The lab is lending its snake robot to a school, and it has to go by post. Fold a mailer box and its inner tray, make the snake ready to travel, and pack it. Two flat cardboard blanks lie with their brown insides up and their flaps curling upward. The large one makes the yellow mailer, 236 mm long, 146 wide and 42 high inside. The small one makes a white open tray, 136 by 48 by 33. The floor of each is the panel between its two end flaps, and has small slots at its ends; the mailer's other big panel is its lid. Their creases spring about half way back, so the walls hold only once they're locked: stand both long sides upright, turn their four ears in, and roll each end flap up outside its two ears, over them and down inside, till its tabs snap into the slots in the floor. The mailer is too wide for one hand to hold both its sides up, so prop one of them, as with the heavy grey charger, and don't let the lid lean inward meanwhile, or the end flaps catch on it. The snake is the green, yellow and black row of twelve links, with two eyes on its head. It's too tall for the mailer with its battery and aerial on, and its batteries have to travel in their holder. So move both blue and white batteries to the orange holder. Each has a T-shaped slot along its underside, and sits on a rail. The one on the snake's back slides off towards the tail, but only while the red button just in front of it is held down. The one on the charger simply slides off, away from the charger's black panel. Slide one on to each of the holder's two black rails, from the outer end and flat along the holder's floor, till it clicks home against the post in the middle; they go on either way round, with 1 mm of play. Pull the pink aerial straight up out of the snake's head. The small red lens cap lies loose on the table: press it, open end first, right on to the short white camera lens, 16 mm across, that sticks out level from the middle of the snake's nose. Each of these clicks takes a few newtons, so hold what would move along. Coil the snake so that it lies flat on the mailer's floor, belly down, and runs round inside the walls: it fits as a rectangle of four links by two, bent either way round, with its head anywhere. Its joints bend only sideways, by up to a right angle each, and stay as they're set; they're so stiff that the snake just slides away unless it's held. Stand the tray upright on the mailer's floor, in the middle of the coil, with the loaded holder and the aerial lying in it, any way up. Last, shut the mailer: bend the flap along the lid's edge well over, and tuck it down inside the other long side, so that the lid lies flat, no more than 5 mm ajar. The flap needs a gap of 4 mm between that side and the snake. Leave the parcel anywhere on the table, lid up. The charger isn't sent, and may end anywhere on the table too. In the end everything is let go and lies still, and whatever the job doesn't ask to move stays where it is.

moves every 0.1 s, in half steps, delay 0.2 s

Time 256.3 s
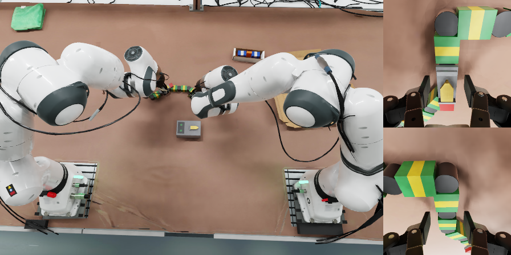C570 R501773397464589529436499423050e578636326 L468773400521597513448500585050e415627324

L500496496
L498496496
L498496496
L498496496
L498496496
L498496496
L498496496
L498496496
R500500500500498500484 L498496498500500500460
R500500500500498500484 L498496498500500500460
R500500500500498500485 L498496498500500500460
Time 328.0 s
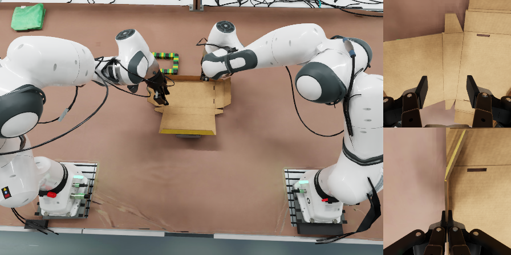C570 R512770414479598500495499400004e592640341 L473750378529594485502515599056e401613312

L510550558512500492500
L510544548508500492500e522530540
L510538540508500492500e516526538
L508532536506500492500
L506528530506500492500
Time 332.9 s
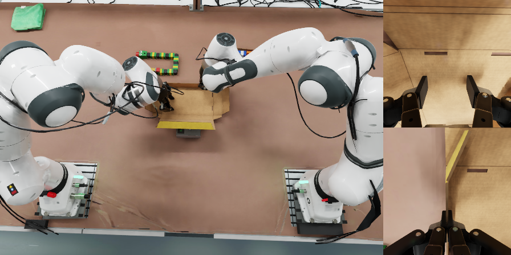C570 R509771403477597503497502400004e591635337 L476775381535594500502500600056e414625322

R516508430492500496496 L484490460
R516508430492500496496 L484490466
R516508432492502496496 L484490470
R516508434492502496496 L484490474
R516508438492502496496 L486490478
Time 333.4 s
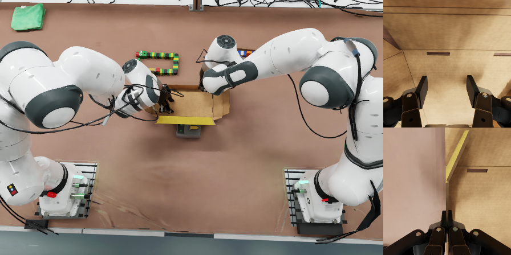C570 R509771401476597503497503400004e591634336 L476775378535594500502500600056e413624321

R516508440492502496496 L488490486
R516508442492500494496 L494490496
R516506442492500494496 L500492502
R516508442492500494496 L504494506
R516508442492500494496 L504498508
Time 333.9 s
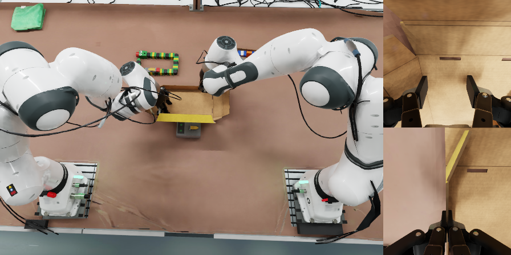C570 R509771401476597503496503400004e591634336 L473774374534594498503501600056e412622320

R516508442492500494496 L502500506
R516508442492500494496 L502502506
R516508442492500494496 L504502504
R516508442492500494496 L504502502
R516508442492500494496 L504502502
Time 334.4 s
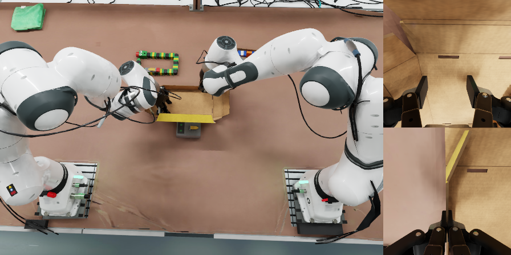C570 R509771401476597503496503400004e591634336 L473773375534594499503500600056e412622319

R516506442492500494496 L504502502
R516508442492500494496 L504502504
R516508442492500494496 L504502504
R516506442492500494496 L504502504
R516508442492500494496 L504502502
R516508442492500494496 L502504502
R516508442492500494496 L502504500
R500500500500500500496 L500500500
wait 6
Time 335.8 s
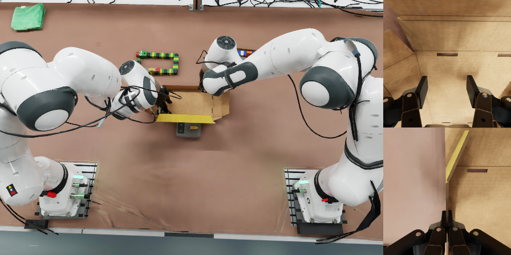C570 R509771401476597503496503400004e592634336 L474773375535594499503500600056e411622319

R504502508496500502496 L494486508
R506504516492498504496 L488470516
R514500522494498510496 L496458522
R520496526494498516496 L506448522
R526492522496496522496 L520442520
R528488518498496526496 L526440516
R530488506500498526496 L524452516
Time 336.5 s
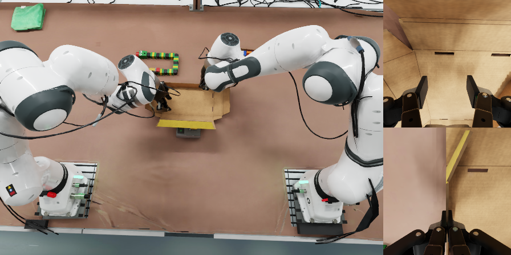C570 R511770404471596501496500400004e596635339 L474768380534594499502500600056e410620318

R530488496502498524496 L518466518
R524494484502498516496 L508482520
R516498476502496508496 L502490524
R510500466 L498496510
R506500460 L498500496
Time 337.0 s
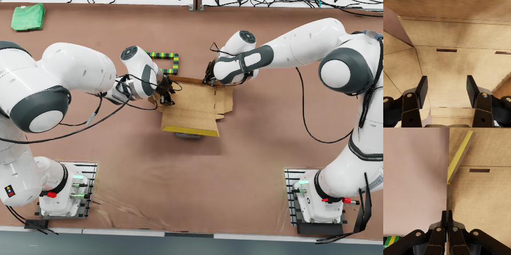C570 R514768407458591501496499400004e605635344 L478762383535594499502500600056e409619317

R506502452 L498504482
R508502446498498498496 L496508472
R510504442498498492496 L492514466
R512504438496498488496 L488520464
R512506438498498484496 L486526466
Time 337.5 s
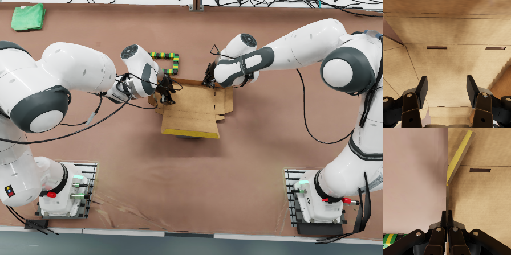C570 R513768405457590502496501400004e604635344 L479762382535594498503501600056e409619317

R514508438498500480496 L484530470
R516508442496500476496 L484534474
R518506448496500476496 L484536478
R520504456496498478496 L486532486
R522502466498498482496 L486530490
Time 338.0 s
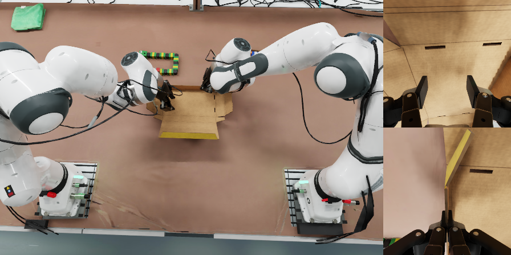C570 R511770399464593502496500400004e599633340 L478767377534594498502502600056e410620317

R522502468498498482496 L488526494
R522504470498498482496 L488524496
R520506468496498482496 L488524498
R520508468496498482496 L488528498
R520508468494498484496 L488530498
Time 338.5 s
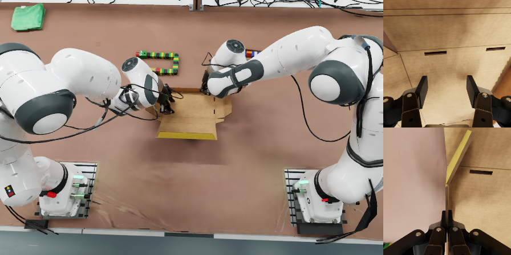C570 R511770397469595503496501400004e595632337 L477769375534594498502501600056e412621317

R518508468494498488496 L488530498
R518506468494498490496 L488530498
R518506468496498490496 L488528500
R518506468496498490496 L488528500
R518506470494498492496 L488528500
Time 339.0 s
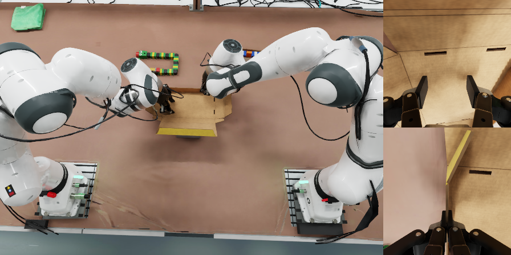C570 R511771397473596503496502400004e594632335 L477770375535594498502501600056e412621318

R516506472494498494496 L488526500
R516506474496498494496 L488524502
R514506476496498494496 L490520504
R514506480 L490514504
R514506484 L496506504
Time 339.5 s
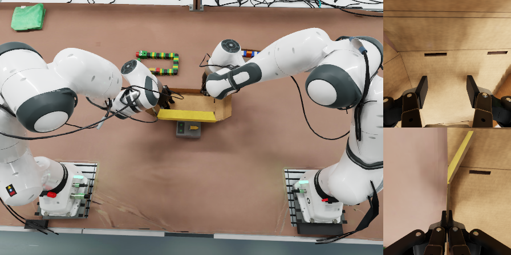C570 R512771395475597501497500400004e593632335 L476772374535594499502501600056e412622319

R514506488 L502498504
R512506490 L506490502
R510506492 L506488502
R510506492 L508488502
R508506494 L508488500
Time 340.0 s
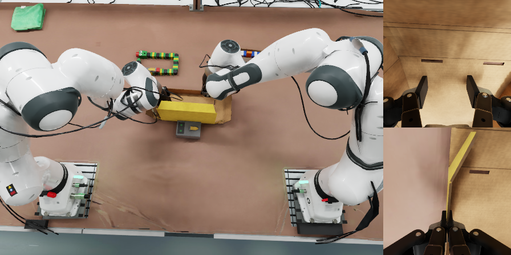C570 R512771394476597500497500400004e593631334 L475775375533594499503500600056e413623320

R508506494 L508488500
R508506494 L506488500
R508506494 L504490498
R508506494 L502492496
R508506494 L500492496
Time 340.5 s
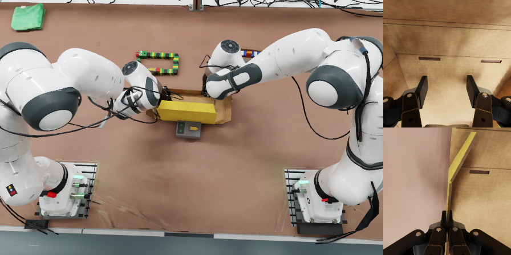C570 R512771394476597500497500400004e593631334 L476774376534594499503500600056e413623320

R508506494 L500492496
R508506494 L500492496
R508506494 L500494496
R508506494 L498496494
R508506494 L498498494
R508506494 L496498494
R508506496 L496500494
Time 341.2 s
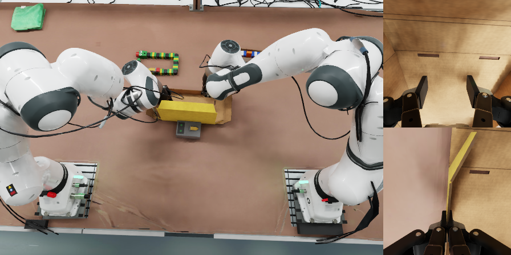C570 R513771394476597500497500400004e593631334 L476773376535594499503500600056e413623320

R508506496 L494500496
R506506496 L494500496
R506506496 L496500496
R506506496
R506506496
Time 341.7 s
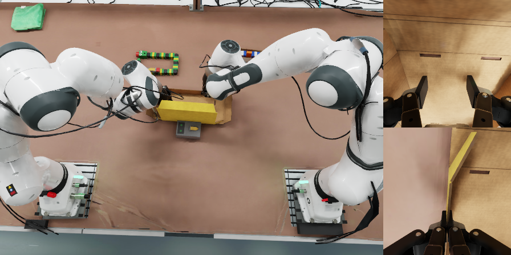C570 R513771394476597500497500400004e593631334 L476773375535594499503500600056e413623320

R506506496
R506506496
R506506488 L492490514500508500500
R506506480 L484478526500514500500
R506506480 L480456528500514500500
R504506482 L480440526502512500500
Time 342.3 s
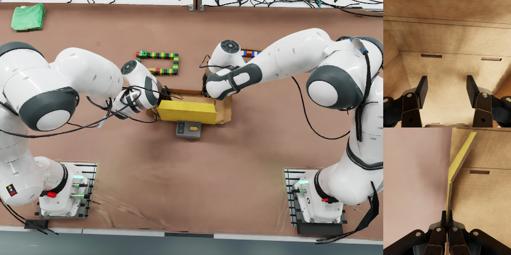C570 R513771393476597500497499400004e593631334 L475773376535594498504501600056e411621319

R502506486 L482434506502508502500
R500506488 L484438486
R500506490 L486454460
R500506492 L486470444
R500506494 L486486438
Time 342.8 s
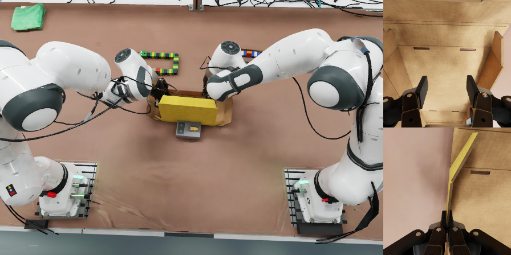C570 R513771392477597500497499400004e593630333 L473762378535593497508501600056e406617316

R498506494 L486494440
R498506494 L488498456
R498506494 L492500468
R498506494 L482498484504500504500
R498506494 L472498496504500508500
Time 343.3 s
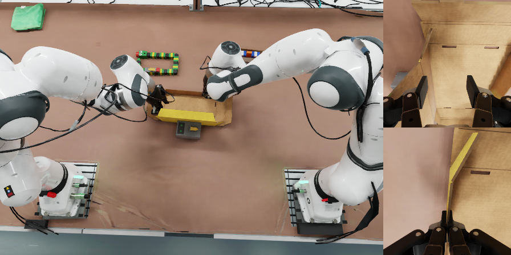C570 R513771392477597500497499400004e593630333 L471760368534594495509502600056e402613311

R498506494 L476498502504500506500
R498506494 L472498502504500508500
R498506494 L470500504504502508500
R498506494 L470500504506502510500
R498506494 L474498504506502508500
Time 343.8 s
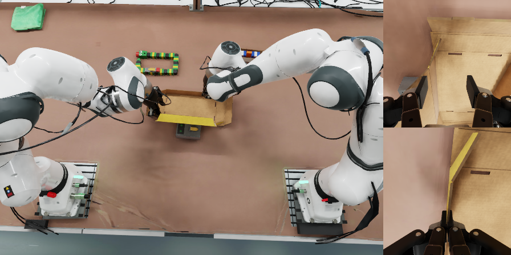C570 R513771392477597500497499400004e593630333 L466760366531595495508502600056e400611310

R498506494 L480498504506502506500
R498506494 L482496506506504506500
R498506494 L482498508506504506500
R498506494 L482496510506502506500
R498506494 L488496508506502506500
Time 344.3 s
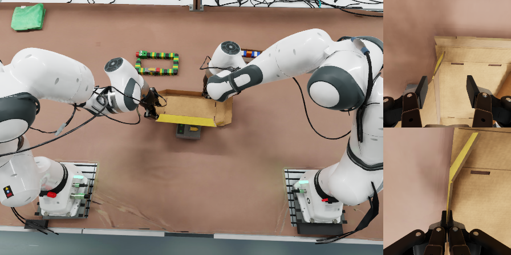C570 R513771392477597500497499400004e593630333 L462761365528596495508503600056e398610309

R498506494 L492496508506502504500
R498506494 L498496510506502502500
R498506494 L500496510506504502500
R498506494 L502496512506504502500
R498506494 L502496512506504502500
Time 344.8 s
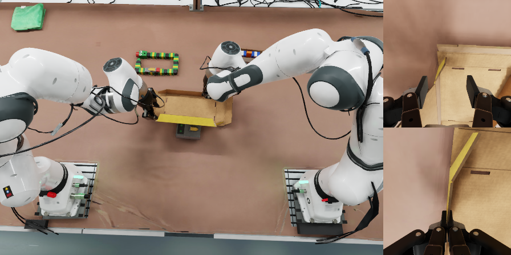C570 R513771392477597500497499400004e593630333 L460761365527596495508503600056e398610309

R498506494 L502496510
R498506494 L502496508
R498506494 L502498504
R498506494
R498506494
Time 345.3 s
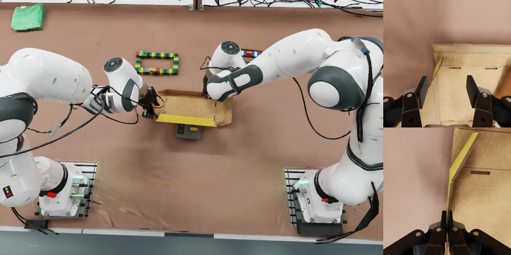C570 R513771392477597500497499400004e593630333 L460760366526597497509500600056e398610309

R498506494
R498506494
R498506494
R498506494 L490506494
R498506494 L482512488500502500500
R498506494 L480528488
R498506494 L484540490
R498506494 L492548496
R498506494 L498558502
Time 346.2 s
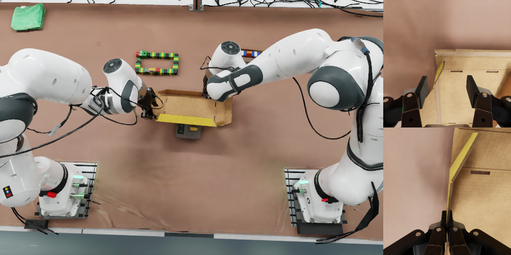C570 R513771392477597500497499400004e593630333 L458762365526597497509501600056e398610309

R498506494 L500552518
R498506494 L506544536
R498506494 L514532552
R498506494 L522526562
R498506494 L528526560
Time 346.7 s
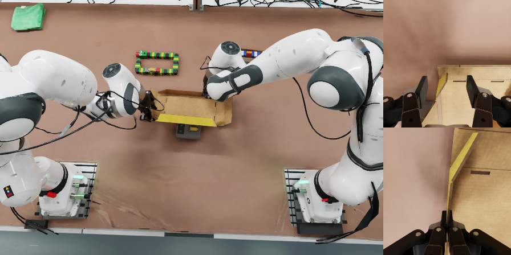C570 R513771392477597500497499400004e593630333 L456766365525597498510500600056e401612311

R498506494 L534528554
R498506496 L530528544
R498506496 L524528534
R498506496 L512512522
R498506498 L504496514
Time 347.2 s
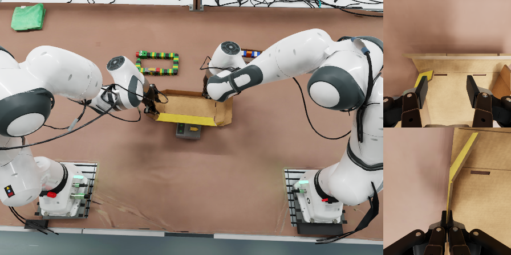C570 R514771392477597500497499400004e593630333 L461765373527596499510499600056e403614313

R498506498 L498476508
R498506498 L498456500
R498506498 L500454500
R498506498 L498460498
R498506498 L494480522
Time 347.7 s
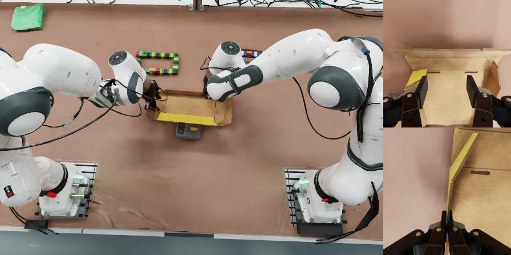C570 R514771391477597500497499400004e593630333 L461762376525597499510499599056e402614313

R498506498 L492496542
R498506498 L494506550
R498506498 L500512556
R498506498 L502518556
R498506498 L504524554
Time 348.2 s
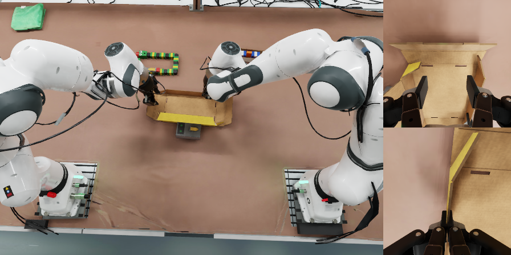C570 R514771391477597500497499400004e593630333 L460756382527596499509499600056e399612313

R498506498 L504528548498506502500
R498506498 L504528542498506502500
R498506498 L504526538498506502500
R498506498 L504524536496506502500
R498506498 L504522536496506500500
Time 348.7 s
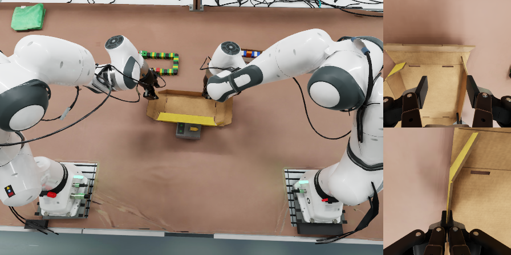C570 R514771391477597500497499400004e593630333 L460757388526596499508499600056e401613315

R498506498 L502522536
R498506498 L502524530
R498506498 L502524522
R498506498 L504522516
R498506498 L506522514
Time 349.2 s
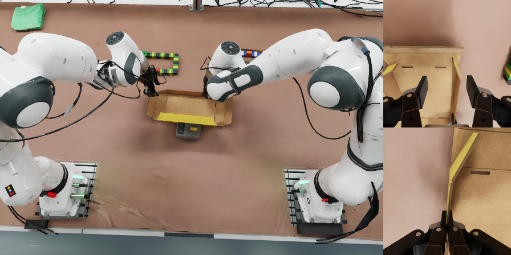C570 R514771391477597500497499400004e593630333 L460757391526596499508499600056e402615317

R498506498 L506520514
R498506498 L506520512
R498506498 L504520512
R498506498 L504516510
R498506498 L506510504
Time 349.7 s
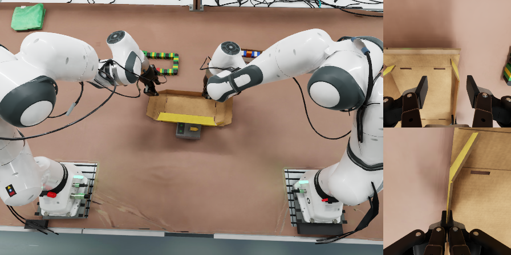C570 R514771391477597500497499400004e593630333 L460759393526597497510500599056e403616318

R498506498 L506502500
R498506498 L506496496
R498506498 L504492496
R498506498 L500494496
R498506498 L500494496
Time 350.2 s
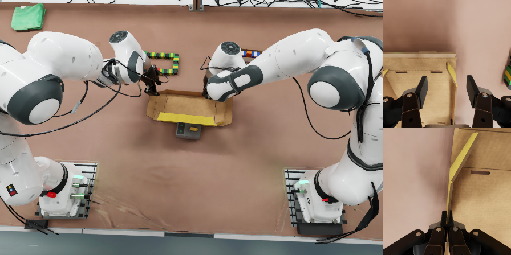C570 R514771391477597500497499400004e593630333 L461761394525597497511501599056e404617320

R498506498 L498494496
R498506498 L498494496
R498506498 L498494496
R498506498 L498494496
R498506498 L498494496
R498506498 L498514494
R498506498 L496534490
R498506498 L494550490
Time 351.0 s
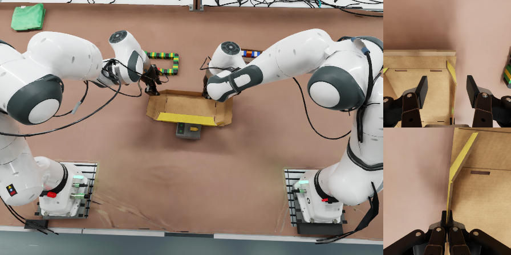C570 R514771391477597500497499400004e593630333 L461760394527596497511500599056e405618320

R498506498 L492566494
R498506498 L490560492502498506500
R498506498 L490550486504498506500
R498506498 L492536472504498506500
R498506498 L494524460
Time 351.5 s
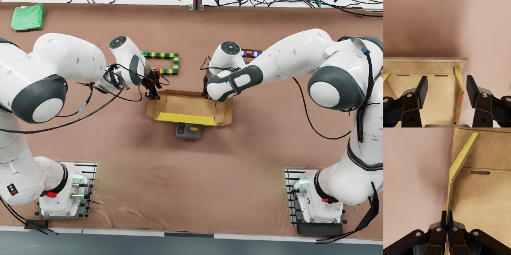C570 R514771391477597500497499400004e593630333 L461766391528596496511502599056e406619321

R498506498 L500520454
R498506498 L506514450
R498506498 L510508454
R498506498 L510502460
R498506498 L504482474
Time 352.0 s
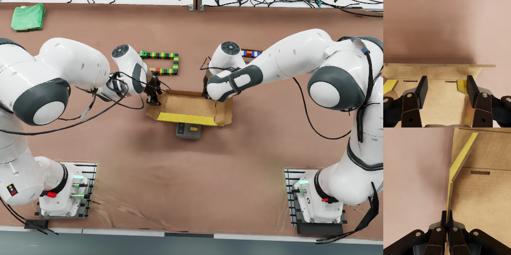C570 R514771391477597500497499400004e593630333 L462770384527596496510501599056e407619320

R498506498 L498464486
R498506498 L490438496
R498506498 L482418500
R498506498 L482432494
R498506498 L482456488
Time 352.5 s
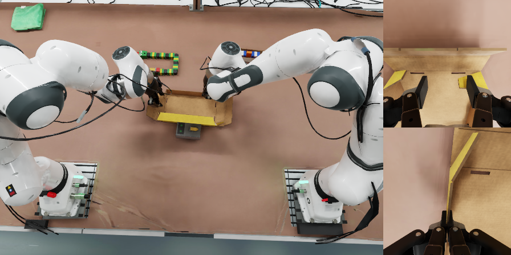C570 R514771391477597500497499400004e593630333 L464764383527596498511500599056e405617317

R498506498 L484484484
R498506498 L484502486498500506500
R498506498 L488508490500500506500
R498506498 L490506492500500506500
R498506498 L492504496
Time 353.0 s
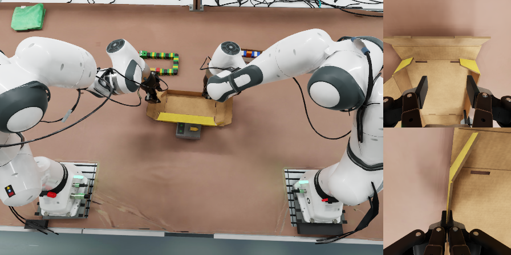C570 R514771391477597500497499400004e593630333 L463758383528596497511500599056e401613314

R498506498 L496502498
R498506498
R498506498
R498506498
R498506498
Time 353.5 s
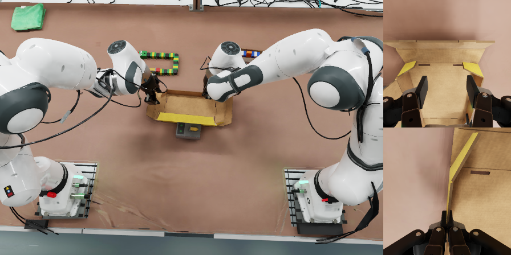C570 R514771391477597500497499400004e593630333 L462758382526596497510500599056e401613314

R498506498
R498506498 L494490502504510500478
R498506498 L490480502508520498478
R498506498 L482470500512532496478
R498506498 L476464498514542494494
R498506498 L472468496516548494500
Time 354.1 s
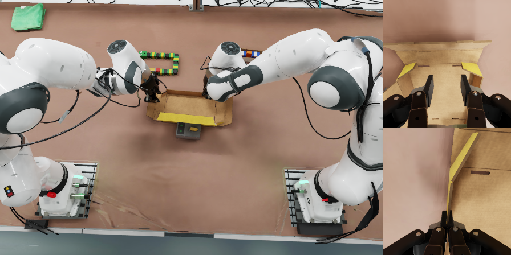C570 R514771391477597500497499400004e593630333 L461757382526597498517498598034e400612313

R498506498 L470474498516550492500
R498506498 L468482498516552492500
R498506498 L470490500516552492500
R498506498 L474494498516550492500
R498506498 L480496498516550492500
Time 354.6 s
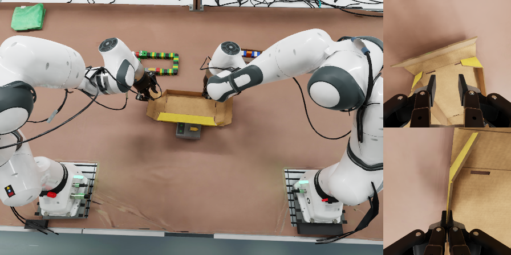C570 R514771391477597500497499400004e593630333 L456754382527596499547488588034e395610312

R498506498 L482498496516548490500
R498506498 L484498496516548490500
R498506498 L482500498516548490500
R498506498 L482500498516548490500
R498506498 L482502500518550488500
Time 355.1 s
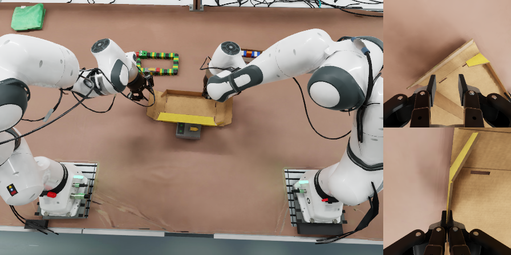C570 R514771391477597500497499400004e593630333 L451754382529596498569480569034e392609312

R498506498 L482502500518550488500
R498506498 L482504500518548490500
R498506498 L482502500516548490500
R498506498 L482502500516548490500
R498506498 L484502500516548488500
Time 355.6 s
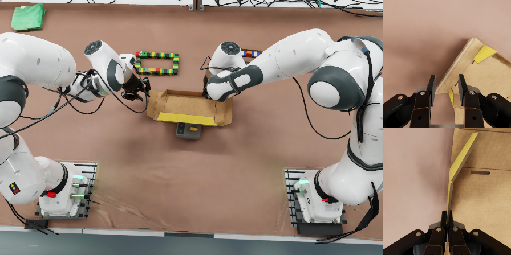C570 R514771391477597500497499400004e593630333 L446757381532595498588471538034e391609313

R498506498 L484504498516548488500
R498506498 L486506496514546488500
R498506498 L494504496510534490500
R498506498 L498506496508526492500
R498506498 L502508498506522492500
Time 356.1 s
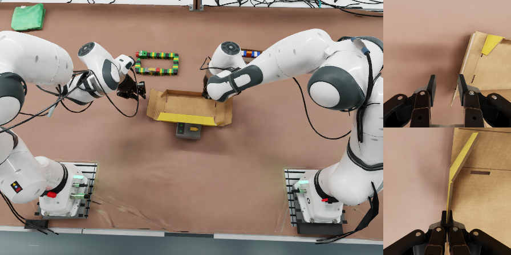C570 R514771391477597500497499400004e593630333 L441758381534594497594466507034e390609314

R498506498 L502512498506522492500
R498506498 L500516500506522492500
R498506498 L500516502504518492500
R498506498 L502514502502512494500
R498506498 L506512504500506494500
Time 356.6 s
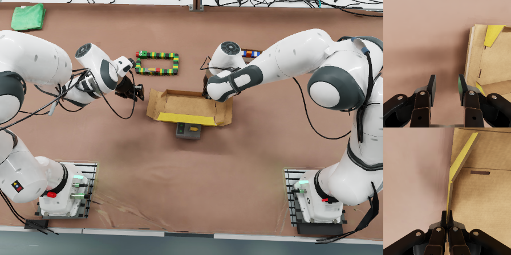C570 R514771391477597500497499400004e593630333 L439759381535594497593465493034e389609314

R498506498 L508512504500502494500
R498506498 L510512504
R498506498 L510512504
R498506498 L508510504
R498506498 L506508508
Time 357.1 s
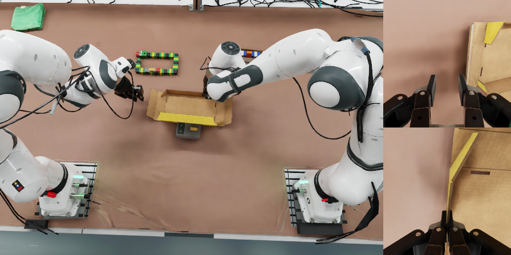C570 R514771391477597500497499400004e593630333 L439760380537593497593463491034e389609315

R498506498 L508502510
R498506498 L508500510
R498506498 L506500506
R498506498
R498506498
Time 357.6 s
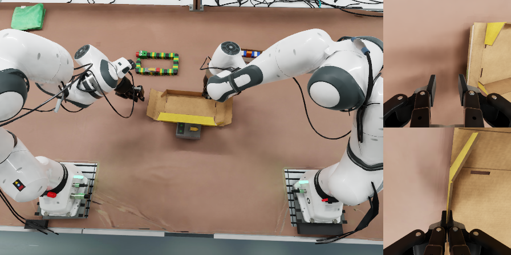C570 R514771391477597500497499400004e593630333 L440761381538593496592462491034e390610316

R498506498
R498506498
R498506498
R498506498 L498518496
R498506498 L498540494500502502500
R498506498 L496558494
R498506498 L496568498
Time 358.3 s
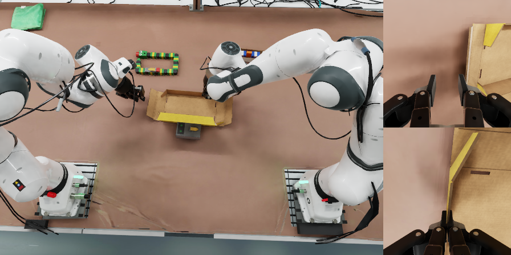C570 R514771391477597500497499400004e593630333 L440762380539592496592461491034e392611318

R498506498 L506556504
R498506498 L516538508
R498506498 L528518508
R498506498 L536506508
R498506498 L540500504
